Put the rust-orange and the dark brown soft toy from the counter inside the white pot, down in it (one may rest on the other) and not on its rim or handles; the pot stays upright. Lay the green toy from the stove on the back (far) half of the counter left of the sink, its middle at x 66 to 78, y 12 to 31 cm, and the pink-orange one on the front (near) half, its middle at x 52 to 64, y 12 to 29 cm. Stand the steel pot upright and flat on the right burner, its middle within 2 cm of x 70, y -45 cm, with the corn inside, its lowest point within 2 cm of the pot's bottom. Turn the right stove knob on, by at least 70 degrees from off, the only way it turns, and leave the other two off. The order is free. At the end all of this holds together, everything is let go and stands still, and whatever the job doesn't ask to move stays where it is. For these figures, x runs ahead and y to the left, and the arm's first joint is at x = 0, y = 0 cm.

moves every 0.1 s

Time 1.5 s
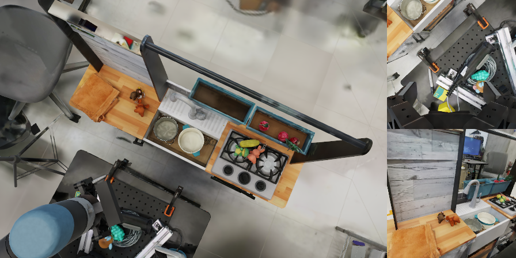C583 R443678225498600500538501407085

R499507506500503500480
R499514513500507500480
R497527525500513500481
R496535532499517500500
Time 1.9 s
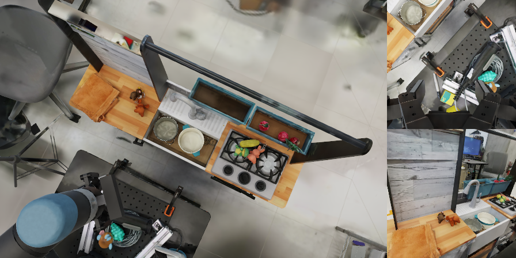C583 R443683231498600501527501404065

R493546542499522500500
R493551546499525500500
R492555549499527501500
R492555548499527501500
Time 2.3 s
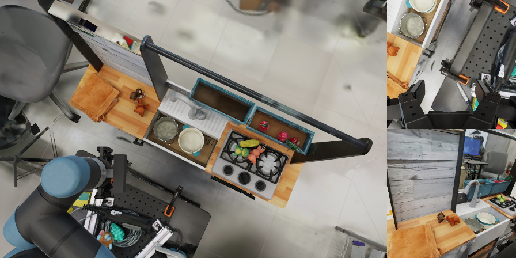C583 R441701248499600501496500400065

R492555548499526501500
R492555548499526500500
R492555548499526500500
R492554549499527500500
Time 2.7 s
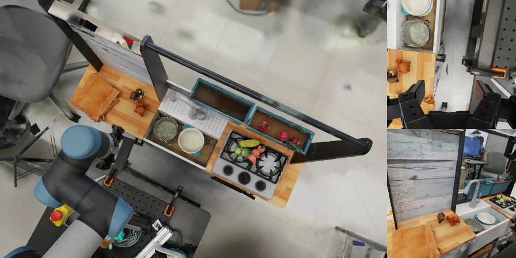C583 R439718264499600500467500406065

R493554549499527500500
R493554549499526500500
R494554548499526500500
R495554548499526500500
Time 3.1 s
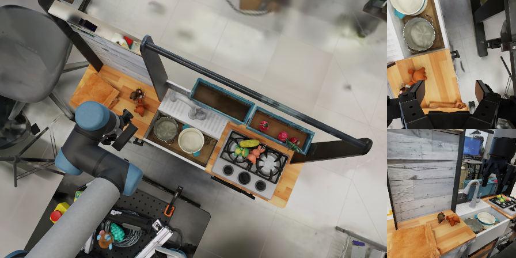C583 R437739284499600500434500424065

R497555548499527500500
R498556547499526500500
R500557546500526500500
R502558545500526500500
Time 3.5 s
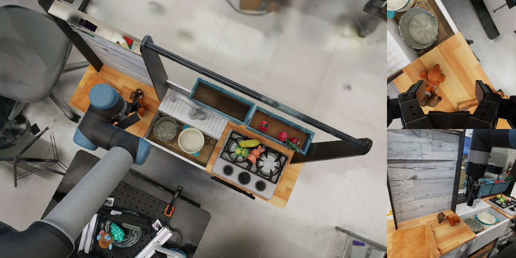C583 R437759302500600500413500450065

R505555540500525500500
R506551535499523500500
R506538524499516500500
R505528516499512500500
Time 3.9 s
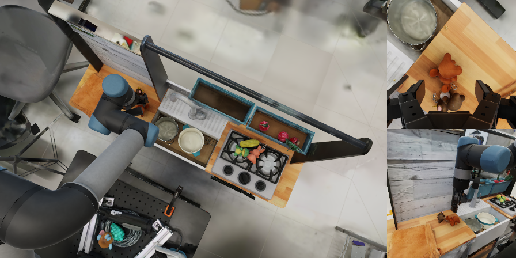C583 R440775314500600500403500475065

R502514506499505500500
R500508502
R499503499
R499503498
R499503498
R498503498
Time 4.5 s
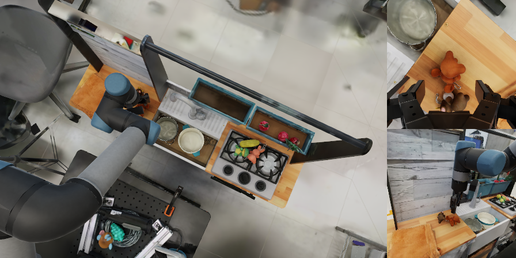C583 R440777316500600500402500478065

R499502498
hold
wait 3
R499508499
R499516499
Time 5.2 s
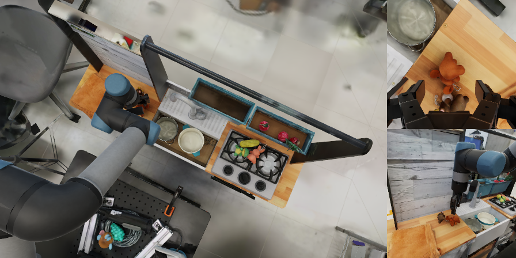C583 R440779315500600499402500478065

R499527499
R499532499
R499532499
R500528500
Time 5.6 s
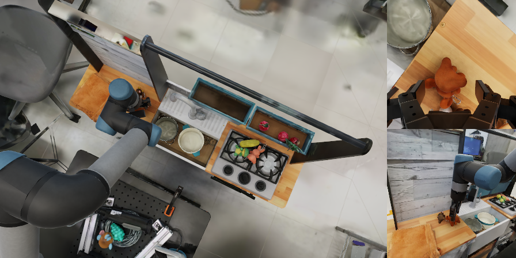C583 R440790314500600499402500478065

R500522501
R500519502
R501510502
R501504502
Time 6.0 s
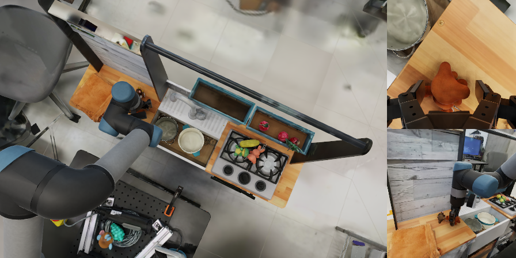C583 R440796314500600499402499478065

R500499502
R500499502
R501499502
hold
hold
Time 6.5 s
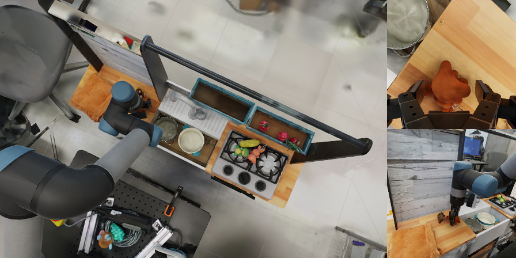C583 R440796315500600499402500478065

R500499500501500500460
R500498500501500500460
R500498500500500500460
R501497501500500500460
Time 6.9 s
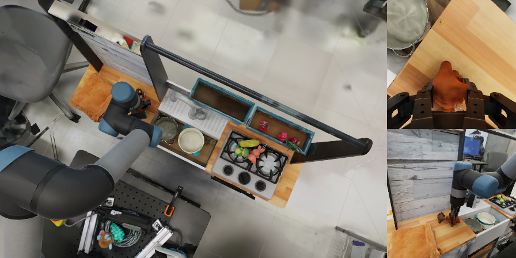C583 R440796314500600499403500478031

R501497501500500500466
R500498501500500500472
R500498500500500500472
R500498500500500500472
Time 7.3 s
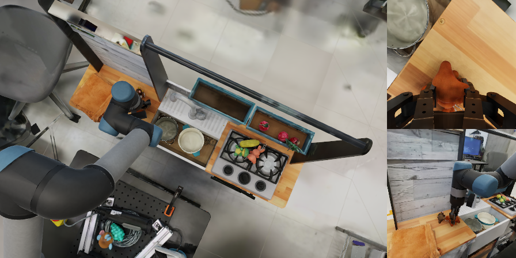C583 R440796315500600499403500478028

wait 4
R500490501
R500481501
R504465498500508500490
R508455495500515500490
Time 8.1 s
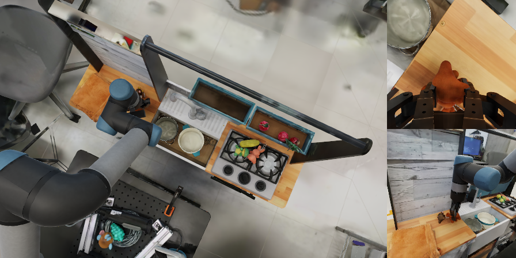C583 R440790315500600499402500479028

R530465481499526500490
R550482469499530500490
R565499459498534501490
R565502459499534500490
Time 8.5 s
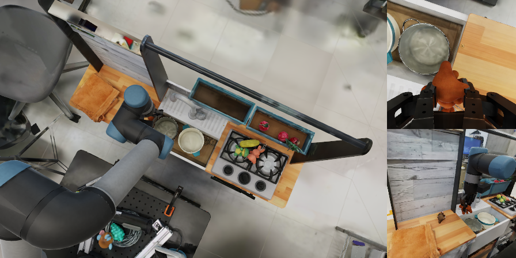C583 R458781304499600498402499520028

R565504459498534500490
R565504459498534500490
R565505460498534500490
R564506459498534500490
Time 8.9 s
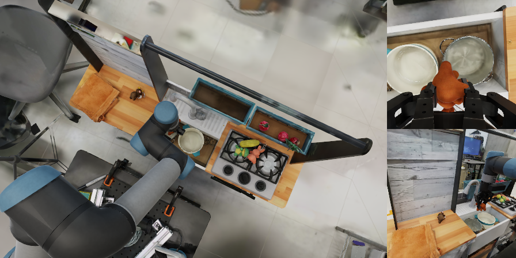C583 R482782290498600497419501559028

R556516465498531499490
R547527470498528500490
R527532483499520500490
R514530491499515500490
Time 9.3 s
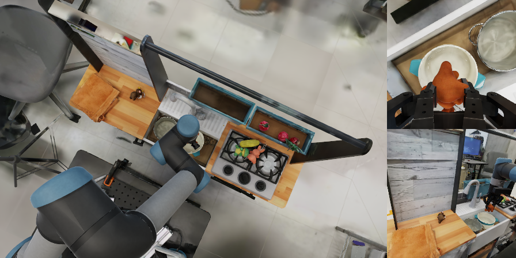C583 R497790281497600496442502582028

R502519498499507500490
R501510498499504500490
R500503499
R500503499
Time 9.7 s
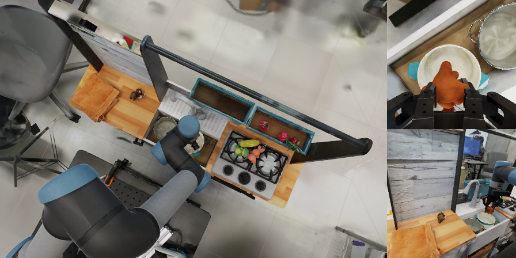C583 R497793280498600495446503584028

R500503499
R499504498
R500503499
R500502499
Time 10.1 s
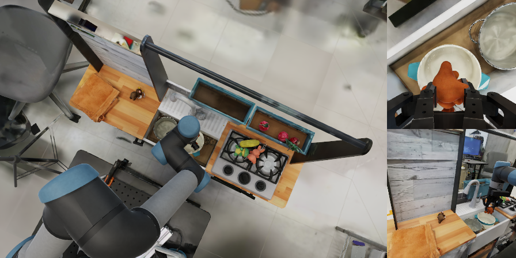C583 R497793280497600495446503584028

hold
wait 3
R499509499
R499517498
R498533497
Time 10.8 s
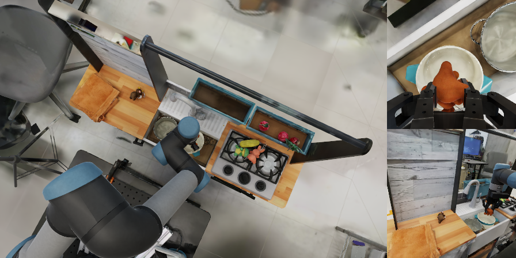C583 R497798280497600495447503584028

R498542497
R498546497
R499542497
R499531497
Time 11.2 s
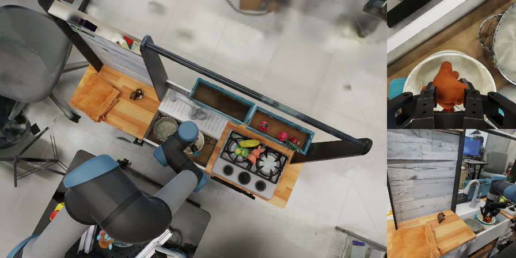C583 R496813278497600495447503585027

R499522497
R500509498
R501504500
hold
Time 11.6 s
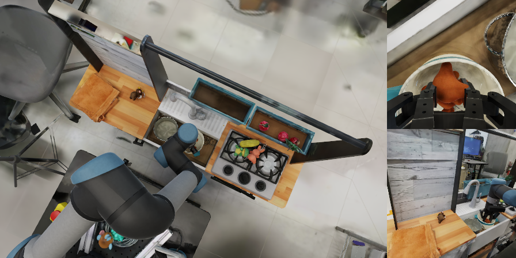C583 R496817277497600495447503585027

hold
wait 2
R500499500500499500519
R500499500500499500519
R500491501500500500519
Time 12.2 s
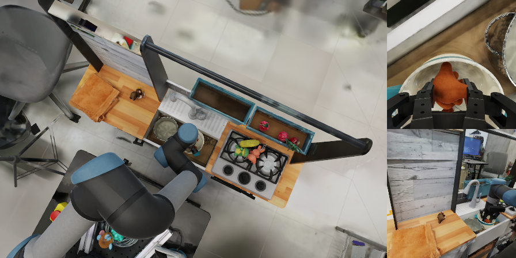C583 R496817278497600495446503584040

R501483501500500500512
R501465502
R501454503
R502438504501498500500
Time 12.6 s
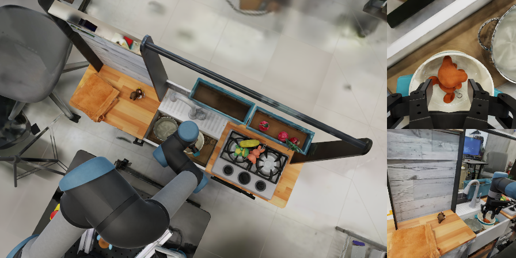C583 R496805278497600495446503584046

R501431504502496500500
R510429502503494501500
R519432499504493501500
R542452493504492501500
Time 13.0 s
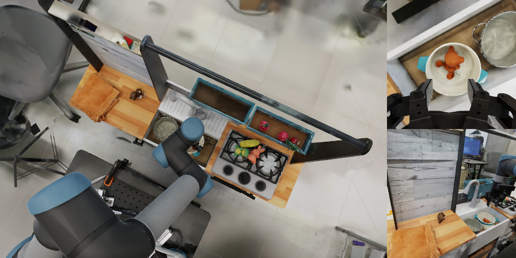C583 R501782278496600498440499580046

R557469489504492500500
R570486485504492501500
R570491484504492501500
R570495484504492501500
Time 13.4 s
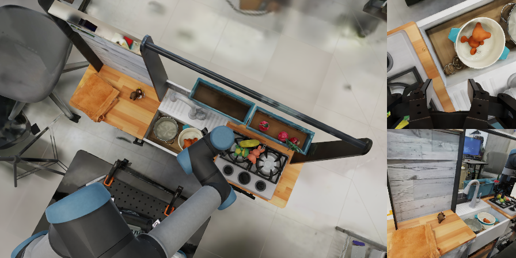C583 R522776274495600502433495574046

R569496484503492500500
R569496484503492501500
R569497484503492501500
R568497484504492501500
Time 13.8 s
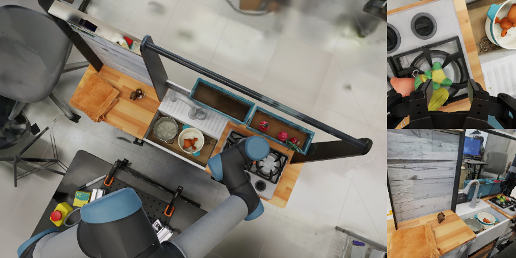C583 R551774268494600506425492566046

R567497484504492500500
R557497486503493500500
R548498489502494501500
R531500492502496501500
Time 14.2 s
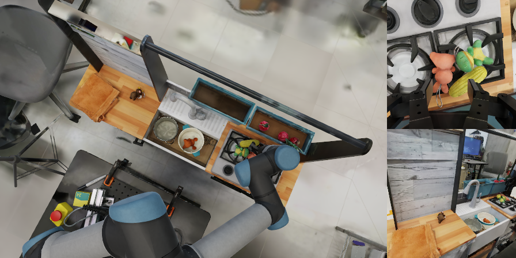C583 R569773263494599509420490560046

R522500495502497501500
R509501497
R504501499
R499502499
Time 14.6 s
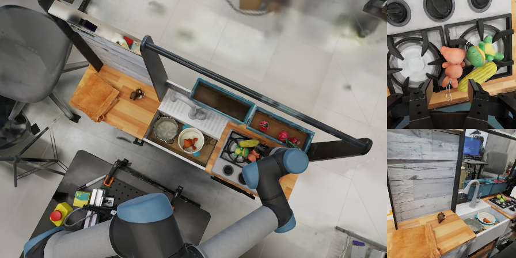C583 R575772262493599510419488557046

R499502500
hold
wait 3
R499509501500500500506
R499517502500500500506
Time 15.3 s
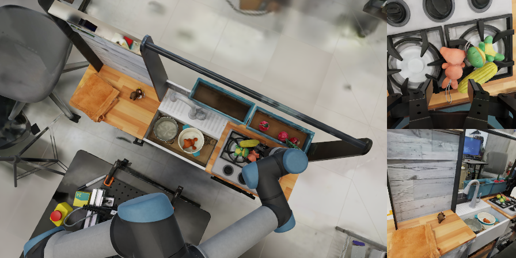C583 R575773262493599510419488557046

R498528503500499500506
R497533504
R497532505
R498528505
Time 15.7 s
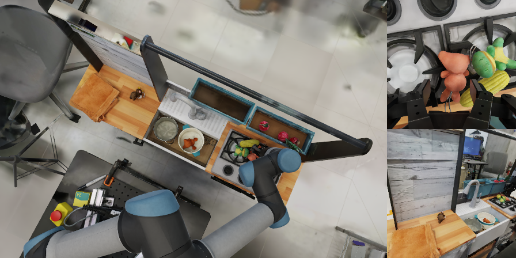C583 R574784263492599510419488557052

R498522505
R498520505
R499511504
R500504503
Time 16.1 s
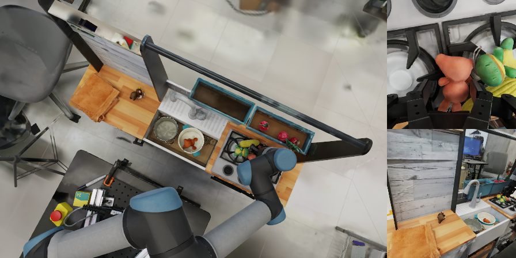C583 R573792263492599510419488557052

R500499502
R500499502
R500499502
hold
hold
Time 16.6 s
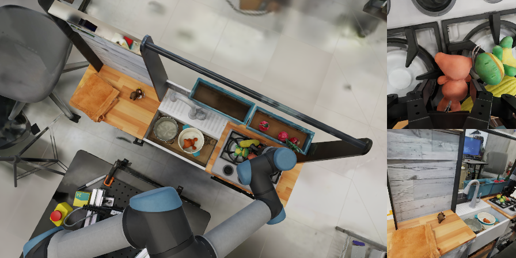C583 R574792264493599510418488557052

R500499500500500499460
R500498500500500499460
R500498500500500500460
R499498501500500501464
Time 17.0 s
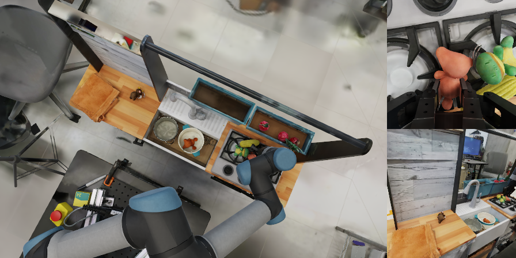C583 R574791264493599510418489557023

R499499501500500501478
R499500500500500500477
R500500500500500500477
hold
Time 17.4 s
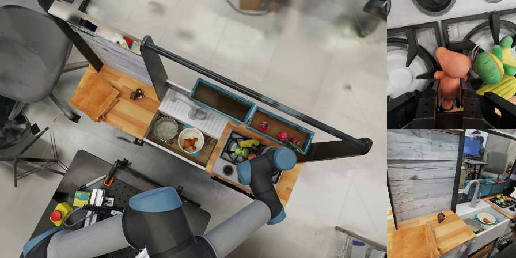C583 R574791264493599510418488557023

hold
hold
hold
R500491499
R501482498
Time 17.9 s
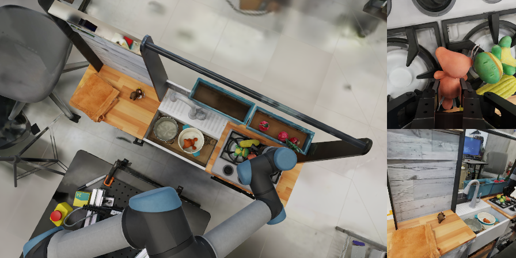C583 R574790264493599510418488557023

R500463497499502500490
R500451496499504500490
R474457503499507499490
R449472512499509499490
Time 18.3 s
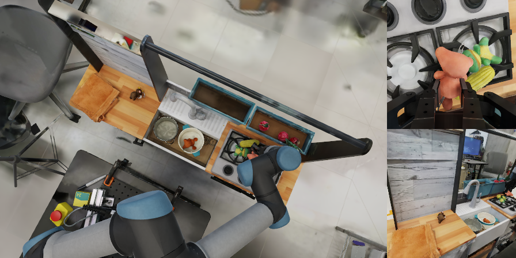C583 R572777264493599509421489560023

R429489519498510499490
R430493521498510500490
R429498522498509500490
R429497522498509499490
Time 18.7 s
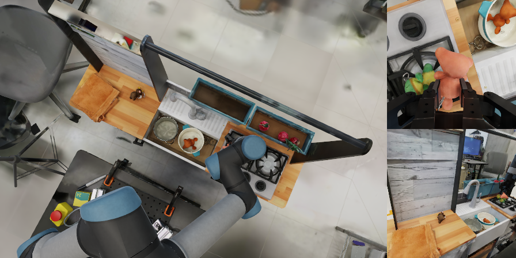C583 R542776272494600507430490571023

R429498522498509499490
R429497521498510499490
R429498522499510499490
R429498522499510499490
